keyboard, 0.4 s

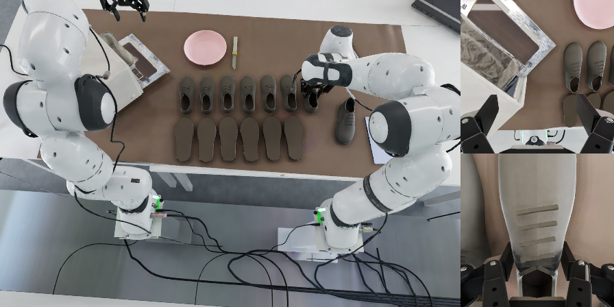R 353 1057 642, -2 99 -10, 100 2 -2, 53. L -343 753 758, 3 100 -8, 100 -3 -7, 88. Camera 1085, 0 94 33, 100 0 0

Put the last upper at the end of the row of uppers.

R> r1 x39
